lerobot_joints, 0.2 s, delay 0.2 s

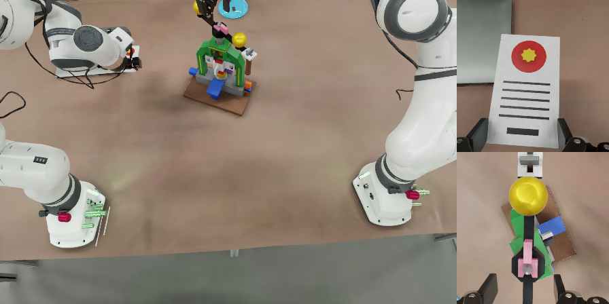R joints 13 42 63 -64 -37 87 -157, 455 4 369, 0 0 -100, -66 75 0, 63. L joints -10 2 -5 -149 73 172 -86, 471 358 131, 47 0 -89, 0 -100 -1, 72. Camera -315 14 1057, 41 -2 -91, -6 -100 -1
{"right_j1.pos": 12.6, "right_j2.pos": 42.0, "right_j3.pos": 62.9, "right_j4.pos": -64.4, "right_j5.pos": -36.8, "right_j6.pos": 87.1, "right_j7.pos": -156.5, "right_grip.pos": 71, "left_j1.pos": -10.1, "left_j2.pos": 1.5, "left_j3.pos": -4.8, "left_j4.pos": -149.4, "left_j5.pos": 73.4, "left_j6.pos": 171.8, "left_j7.pos": -86.3, "left_grip.pos": 82}

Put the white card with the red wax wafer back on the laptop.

{"right_j1.pos": 12.6, "right_j2.pos": 42.0, "right_j3.pos": 62.9, "right_j4.pos": -64.4, "right_j5.pos": -36.8, "right_j6.pos": 87.1, "right_j7.pos": -156.5, "right_grip.pos": 71, "left_j1.pos": -3.9, "left_j2.pos": 12.5, "left_j3.pos": 2.2, "left_j4.pos": -140.0, "left_j5.pos": 95.9, "left_j6.pos": 176.0, "left_j7.pos": -103.7, "left_grip.pos": 81}
